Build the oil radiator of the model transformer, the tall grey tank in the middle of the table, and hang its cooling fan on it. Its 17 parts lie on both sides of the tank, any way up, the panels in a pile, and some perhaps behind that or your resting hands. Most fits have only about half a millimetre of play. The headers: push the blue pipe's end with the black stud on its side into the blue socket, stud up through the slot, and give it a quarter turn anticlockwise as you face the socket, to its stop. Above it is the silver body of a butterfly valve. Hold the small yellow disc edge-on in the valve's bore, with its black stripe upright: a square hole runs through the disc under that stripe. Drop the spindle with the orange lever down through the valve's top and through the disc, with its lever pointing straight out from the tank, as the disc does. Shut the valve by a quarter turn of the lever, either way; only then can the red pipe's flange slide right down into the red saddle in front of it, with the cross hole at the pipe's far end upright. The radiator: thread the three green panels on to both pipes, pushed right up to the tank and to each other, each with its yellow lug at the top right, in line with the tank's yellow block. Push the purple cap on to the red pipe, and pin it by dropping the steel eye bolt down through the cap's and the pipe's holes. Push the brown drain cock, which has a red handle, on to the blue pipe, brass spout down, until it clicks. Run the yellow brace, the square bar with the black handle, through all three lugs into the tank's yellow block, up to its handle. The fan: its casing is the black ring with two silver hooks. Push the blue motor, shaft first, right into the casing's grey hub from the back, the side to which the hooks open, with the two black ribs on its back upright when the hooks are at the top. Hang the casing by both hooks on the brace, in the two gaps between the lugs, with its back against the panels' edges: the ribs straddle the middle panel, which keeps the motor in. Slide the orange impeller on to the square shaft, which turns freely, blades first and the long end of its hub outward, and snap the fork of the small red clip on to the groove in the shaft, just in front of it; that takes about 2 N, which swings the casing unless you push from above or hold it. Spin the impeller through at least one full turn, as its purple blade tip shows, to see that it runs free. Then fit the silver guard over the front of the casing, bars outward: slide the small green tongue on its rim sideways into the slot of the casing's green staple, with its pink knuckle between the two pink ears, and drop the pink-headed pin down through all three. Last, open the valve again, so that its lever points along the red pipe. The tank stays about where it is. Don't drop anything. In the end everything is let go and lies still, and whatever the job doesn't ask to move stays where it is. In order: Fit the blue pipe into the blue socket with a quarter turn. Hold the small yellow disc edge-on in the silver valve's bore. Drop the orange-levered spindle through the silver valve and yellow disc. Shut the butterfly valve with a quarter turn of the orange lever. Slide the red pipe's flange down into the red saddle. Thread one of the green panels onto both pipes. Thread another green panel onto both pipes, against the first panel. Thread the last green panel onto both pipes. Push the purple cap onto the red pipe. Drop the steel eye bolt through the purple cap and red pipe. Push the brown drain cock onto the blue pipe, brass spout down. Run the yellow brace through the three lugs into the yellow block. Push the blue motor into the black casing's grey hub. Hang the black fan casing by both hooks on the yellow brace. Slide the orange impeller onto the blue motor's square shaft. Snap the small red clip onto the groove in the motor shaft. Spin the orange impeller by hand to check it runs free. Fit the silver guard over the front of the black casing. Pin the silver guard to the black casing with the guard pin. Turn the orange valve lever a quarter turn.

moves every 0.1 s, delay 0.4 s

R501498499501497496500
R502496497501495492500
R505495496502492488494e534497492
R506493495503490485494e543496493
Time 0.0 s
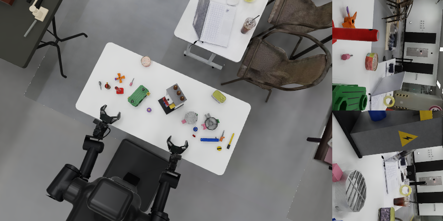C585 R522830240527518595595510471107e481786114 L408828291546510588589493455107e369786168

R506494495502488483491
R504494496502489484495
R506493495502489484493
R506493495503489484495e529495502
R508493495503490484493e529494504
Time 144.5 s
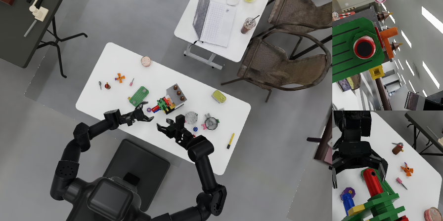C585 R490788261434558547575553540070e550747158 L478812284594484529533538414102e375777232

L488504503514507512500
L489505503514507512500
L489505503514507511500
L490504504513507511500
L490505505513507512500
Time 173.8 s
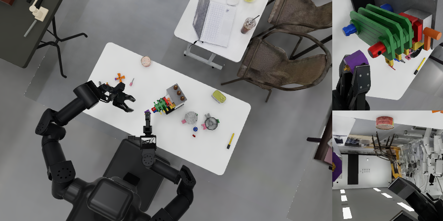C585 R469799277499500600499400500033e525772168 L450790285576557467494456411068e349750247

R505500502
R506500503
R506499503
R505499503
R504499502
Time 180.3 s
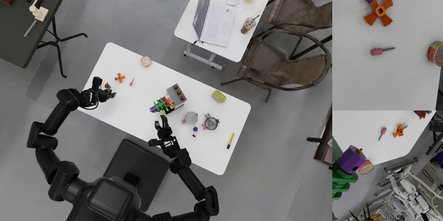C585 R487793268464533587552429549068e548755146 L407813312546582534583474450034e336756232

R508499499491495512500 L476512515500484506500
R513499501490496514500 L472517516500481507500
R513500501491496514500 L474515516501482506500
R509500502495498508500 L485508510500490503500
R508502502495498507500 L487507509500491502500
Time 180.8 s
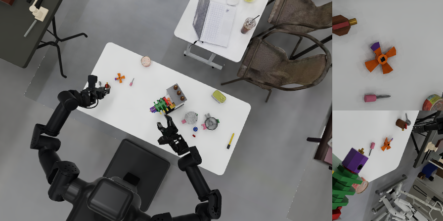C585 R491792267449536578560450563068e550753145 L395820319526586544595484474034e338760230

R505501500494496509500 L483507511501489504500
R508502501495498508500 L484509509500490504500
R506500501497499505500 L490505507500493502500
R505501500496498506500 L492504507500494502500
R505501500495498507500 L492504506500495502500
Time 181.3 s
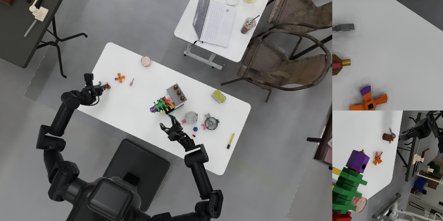C585 R495793266436535568562472573068e549753147 L384826325507587548600493498034e342764230

R506502502496498506500 L493504505501495501500
R505501501497498505500 L493503504501496501500
R505500501497499505500 L494504503500496502500
R505500501496499506500 L493503503500496502500
R505501501496498506500 L495503504500496501500
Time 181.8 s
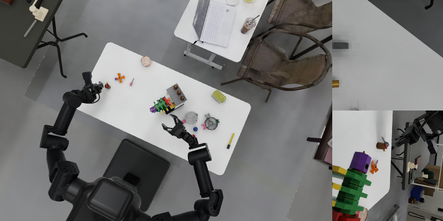C585 R497794266429533562562486578068e548754149 L379829329497587549599498510034e345766230

R505502501496498505500 L495502503500497501500
R503500501498499503500 L498501502
R502499501
hold
hold
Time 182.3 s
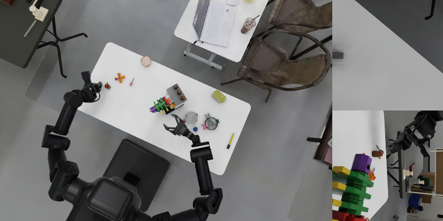C585 R499794266423529557559498581068e547755151 L376831330492587549599500516034e347767231

hold
L500505503
L500509506500501500500
L500513508500503500500
L499515510
L498515510500502501500
L500513509
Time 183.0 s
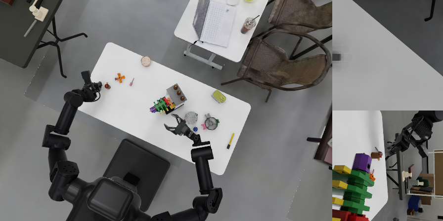C585 R500794266422529556559500581068e547755152 L375832331491587549599500517034e348767232

L500507506
L500506504
L500506504
L500507504
L500506504
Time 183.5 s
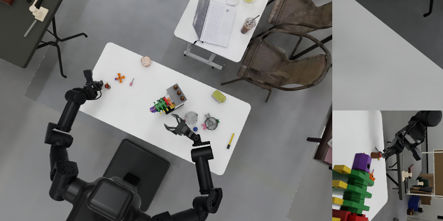C585 R500794266422528556559500581068e547755152 L375839336493587549599501513034e351766236

L500505504
L500506503
L500505503
L500502501500500500466
L501500501500500500466
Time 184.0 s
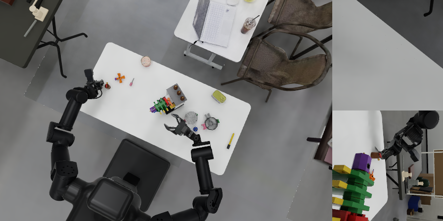C585 R500794266422528556559500581068e547755152 L374843338493587549599501513034e354765237

L500500500500500500479
L500500500500500500491
L500500500500500500491
L500500500500500500491
hold
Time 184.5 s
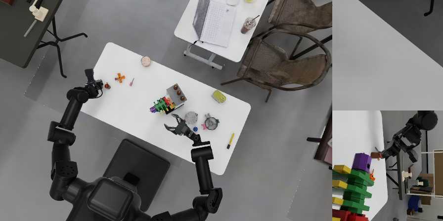C585 R500794266422528556559500581068e547755152 L374844338493587549599501513010e355765238

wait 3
L500491500
L500482500
L506469498504500503491
L513461493507500505491
L526460486510502507491
L530461482513502510491
L537463479514502510491
L539464477514503509491
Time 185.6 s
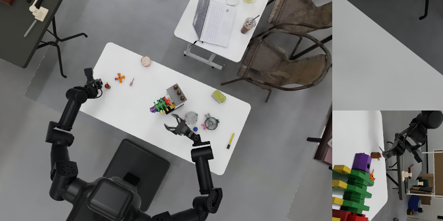C585 R500794266422528556559500581068e547755152 L375837338490586551599503514010e353765237

L541466477515504508491
L541468477516504508491
L542472476516505507491
L542474476516506506491
L538481478514506505491
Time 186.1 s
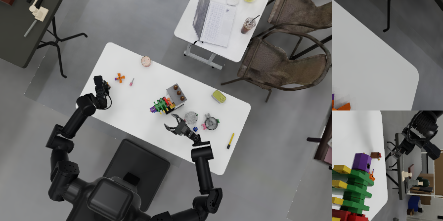C585 R500794266422528556559500581068e547755152 L392814329477566571597518514010e351772227

L534485480513506503491
L526489484510505502491e508510488
L526490484510505501491e509510487
L528489483512506501491
L525492485510506500491
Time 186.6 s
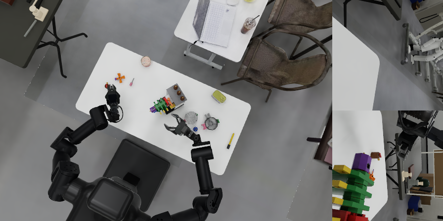C585 R500794266422528556559500581068e547755152 L411800319477540589596526513010e354777222

L525492484510506500491
L528488483512507499491e507507489
L525493485509507499491e507507489
L524495485509506498491
L527490484512508498491
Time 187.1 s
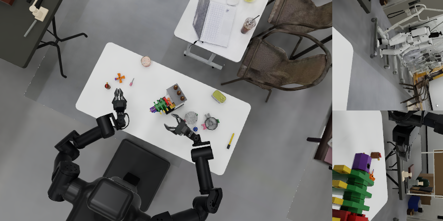C585 R500794266422528556559500581068e547755152 L422794313484522596596526510010e356780218

L523495487508507499491
L522493488509507498491
L527488486512509496491
L521494488508507497491
L521494488507508497491
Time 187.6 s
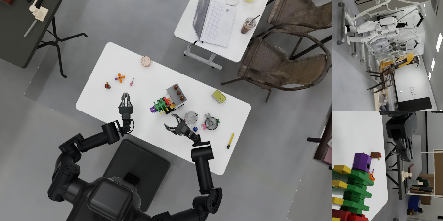C585 R500794266422528556559500581068e547755152 L436787305497499600598521503010e359782214

L527489486510510495491
L521493489507507496491
L521493489507508496491
L527488486510511494491
L520493490507508496491
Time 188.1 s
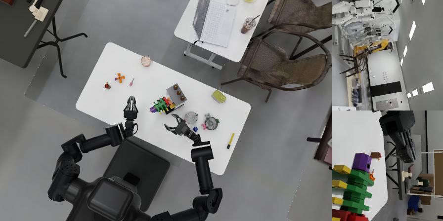C585 R500794266422528556559500581068e547755152 L448782298511481598598515492010e361783215

L520493490506508495491
L526489486508511493491
L519493490506508495491
L518493491506508495491
L522491488507510494491
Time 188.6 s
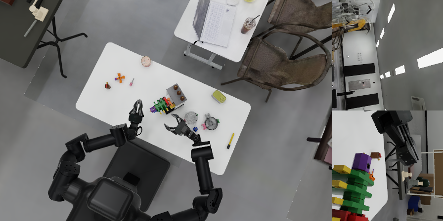C585 R500794266422528556559500581068e547755152 L458778292523468592597510479010e365784216

L519493490505508495491
L516495493504507496491
L515496493505507496491
L514497493504506497491
L512497495503504497491
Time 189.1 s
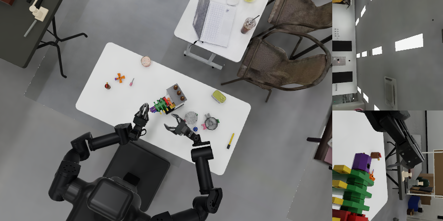C585 R500794266422528556559500581068e547755152 L470773285534453581593502462010e373784218

L509497496503503497491
L505502498
L502506500
L501507500
L501506500500501500491
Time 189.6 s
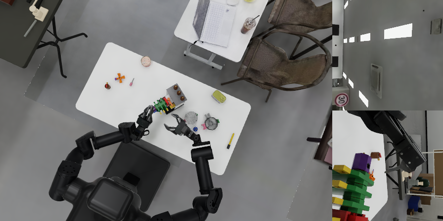C585 R500794266422528556559500581068e547755152 L476772282539446575588499453010e378784220

L501505500e503497506
L501503500e502497506
hold
hold
hold
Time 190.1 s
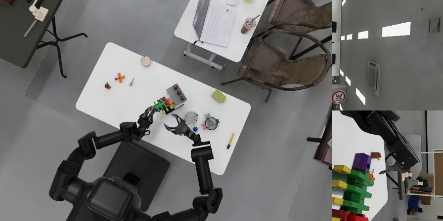C585 R500794266422528556559500581068e547755152 L477774281540444573587498451010e381784220

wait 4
L500500501497500502491
L501501501494500503491
L501501499491501505491
L501502499489501506491
L500501499488501506491
L500500499488500506491
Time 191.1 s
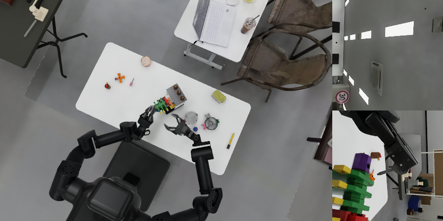C585 R500794266422528556559500581068e547755152 L478775282541447575588499452010e380784221

L500499499491500505491
L500498499492501504491
L500499500496501502491
L499497500
hold
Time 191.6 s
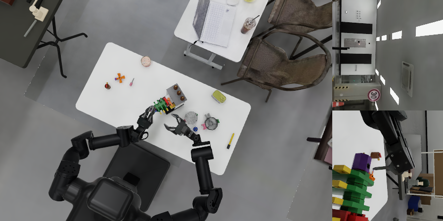C585 R500794266422528556559500581068e547755152 L478776283546468583587499452010e371783220

hold
hold
hold
L501501499
L502501499499500500491
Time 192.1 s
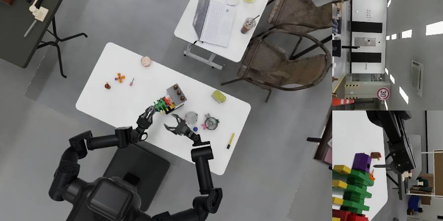C585 R500794266422528556559500581068e547755152 L478776283547474584587498451010e369783221

L502503499
L501504499
L501505499
L501506499
L501505499
L501504499
L502503498
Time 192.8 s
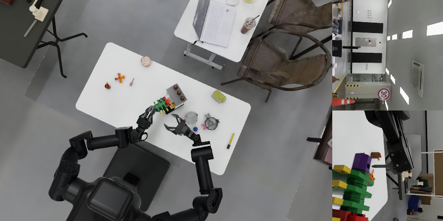C585 R500794266422528556559500581068e547755152 L478777283547474584587498451010e369783220

L502503498
L502503498
L501503498
L501503498
L501504499
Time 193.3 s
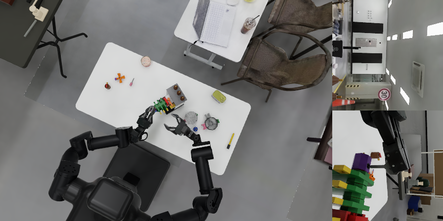C585 R500794266422528556559500581068e547755152 L478779283547474585587498451010e370783220

L502504499
L502504498
L501505498
L501508499
L501508499
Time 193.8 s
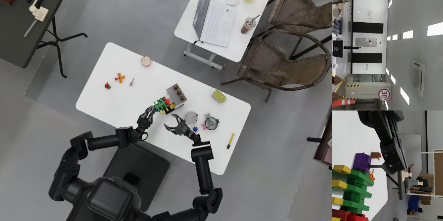C585 R500794266422528556559500581068e547755152 L478780283547474585587498451010e370783220

L501508499
L501508499
L501508499
L501507499
L501506499
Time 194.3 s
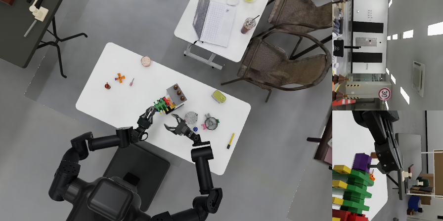C585 R500794266422528556559500581068e547755152 L478782283547474584587498451010e371784219

L501506500
L501506500
L501505499
L501503499
hold
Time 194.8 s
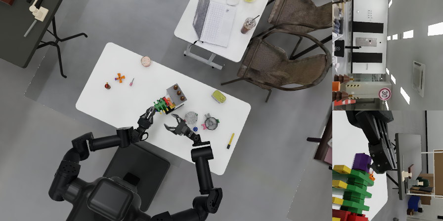C585 R500794266422528556559500581068e547755152 L479785283547474584587498451010e372784218

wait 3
L501500500500500500526
L501500500500500500526
L500500500500500500521
L500500500500500500505
hold
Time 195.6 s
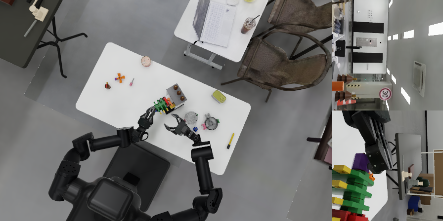C585 R500794266422528556559500581068e547755152 L479787283547474584587498451012e373784218

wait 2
L496502493
L491505485
L481507479498500501500
L474508478496499501500
L481506485
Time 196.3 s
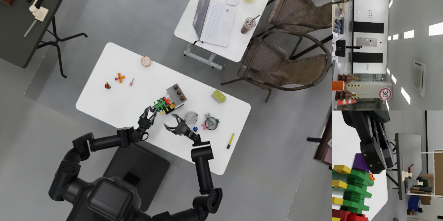C585 R500794266422528556559500581068e547755152 L479787283547474584587498451035e373784218

L479504496496497502507
L469500505493495502507
L462498508492494502505
L475498505495496502500
L476502506495496502505
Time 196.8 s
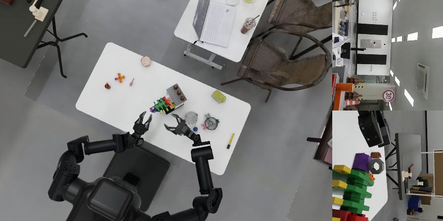C585 R500794266422528556559500581068e547755152 L471789275546477586588497452035e364784214

L469505510493495502505
L464506512492494502500
L477503508495496501500
L479507509496496502505
L474513514493495502505
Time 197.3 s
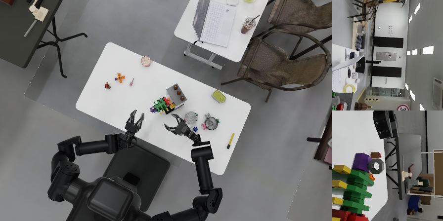C585 R500794266422528556559500581068e547755152 L455790278539490592592495461044e352779214

L469515517492495503500
L480508511496496502500
L481510511496496501500
L477517515494496501500
L471519519494495503500
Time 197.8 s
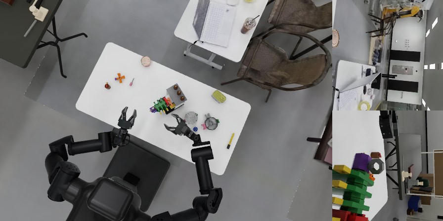C585 R500794266422528556559500581068e547755152 L442795284531503595595493469050e344775214

L480512512496496502500
L482512512496496502505
L477517515494496502505
L473519519493495502500
L482512513496496501500
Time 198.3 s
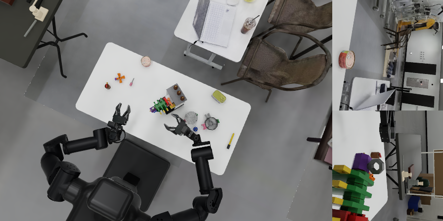C585 R500794266422528556559500581068e547755152 L431802291524513596597493477050e340771215

L483512513496497502500
L478518516494496502500
L473519519494495503500
L482512513496496502500
L482512513496496502500
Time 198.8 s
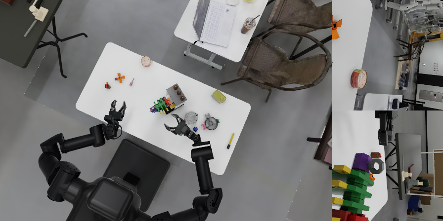C585 R500794266422528556559500581068e547755152 L421810297517523596599494484054e337769216

L478517516494496501500
L474519520494495502500
L482511514497496502500
L483511514496497502500
L479516517494496501500e500495508
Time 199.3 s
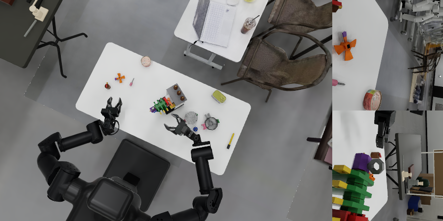C585 R500794266422528556559500581068e547755152 L411819304509534594600495492054e336767217

L476515519495495502500
L483510514497497502500
L487510510497498501500
L487508510497497501500
L489506510497497501500
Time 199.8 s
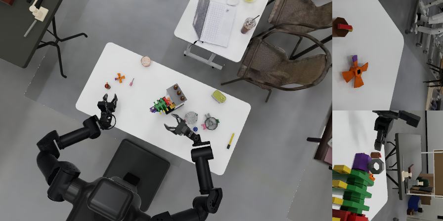C585 R500794266422528556559500581068e547755152 L400828312501543590600498500054e336766219

L492505508
L494504506499499500500
L495503504
L496502505499499500500
L495503505498499501500
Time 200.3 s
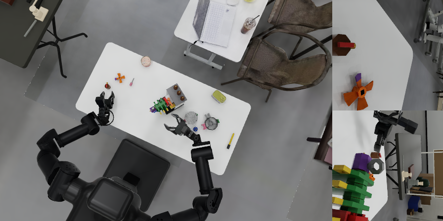C585 R500794266422528556559500581068e547755152 L394833316496548588600500504054e337765221

L495503505
L495502505499499500500
L496501503
L499499502
hold
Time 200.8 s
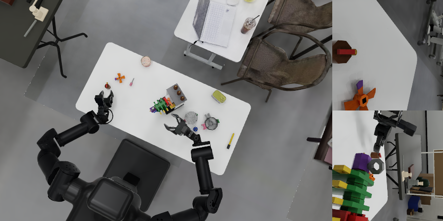C585 R500794266422528556559500581068e547755152 L392835318495550586600501506054e337765222

hold
L500502506
L499505510501499500500
L499507513
L500508512
L500505509
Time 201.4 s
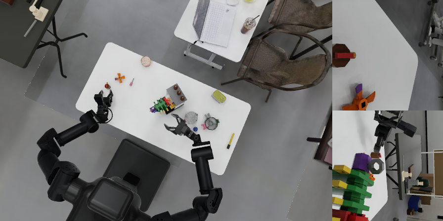C585 R500794266422528556559500581068e547755152 L390835319494551586600501506054e338766222

L500505507
L501505507
L501505506
L501504505
L500504505
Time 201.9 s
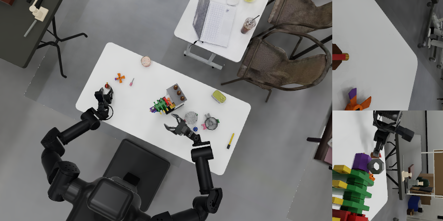C585 R500794266422528556559500581068e547755152 L390838325493550586600501508054e342768223

L500504505
L500504504
L501502502500500500467
L501501500500500500467
L501501499500500500478
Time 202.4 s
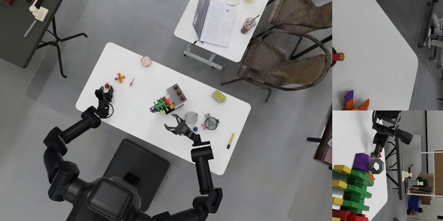C585 R500794266422528556559500581068e547755152 L390840328493550586600501508054e344769225

L501501499500500500490
L501501499500500500490
L501501499500500500490
hold
hold
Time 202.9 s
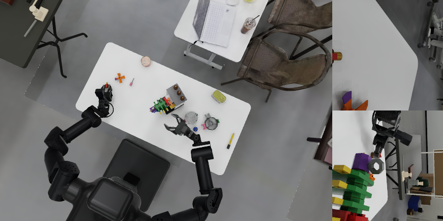C585 R500794266422528556559500581068e547755152 L390841329493550586600500508033e345769225

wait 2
L500492500
L500483500
L504474499504506501490
L507470497508511501490
L509479493510514502490
L510489491511516502490
L510494489510516502490
L508494490510515503490
L509493491511515503490
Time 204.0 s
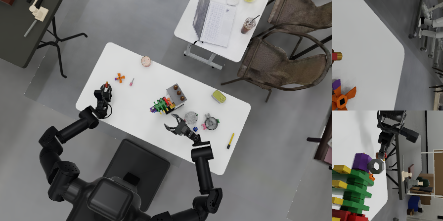C585 R500794266422528556559500581068e547755152 L393831328502544590600501497033e340765225

L509494492511515502490
L508494492510515502490
L509494491510515503490
L510493491511515503490
L511493491511514503490
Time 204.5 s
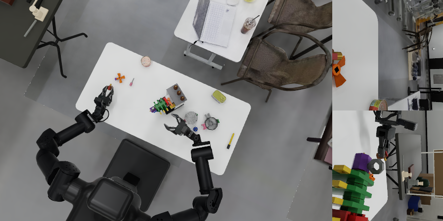C585 R500794266422528556559500581068e547755152 L400827323528526592595508469033e337764222

L511493492512514504490
L512492493512514504490
L512493493512513504490
L513492493513513504490
L513493493513513505490
